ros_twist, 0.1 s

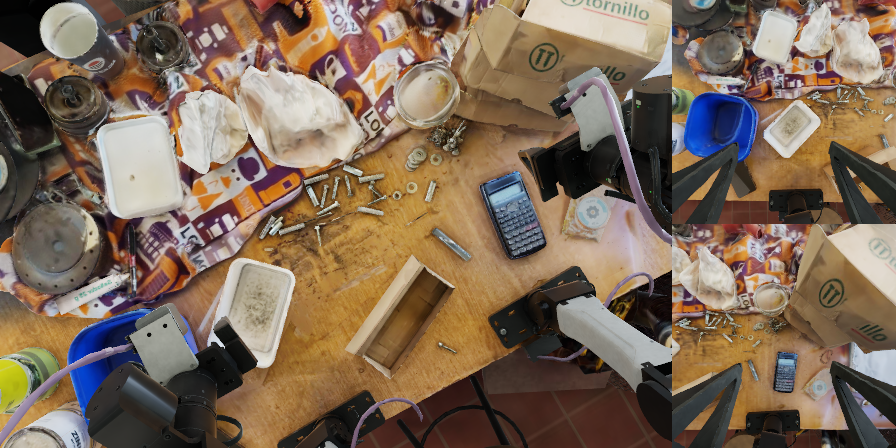R 270 -278 316, 48 -2 -88, -2 -100 1, 90. L 280 270 309, 45 -2 -89, -1 -100 1, 90. Camera 302 45 948, 3 -2 -100, -51 -86 0

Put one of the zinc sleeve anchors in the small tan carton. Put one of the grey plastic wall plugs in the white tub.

right_twist: {linear: {x: 0.006, y: 0.032, z: -0.008}, angular: {x: -0.36, y: 0.15, z: 0.62}}
right_gripper: {position: 0.090}
left_twist: {linear: {x: 0.035, y: -0.065, z: -0.010}, angular: {x: 0.39, y: 0.15, z: -0.64}}
left_gripper: {position: 0.089}
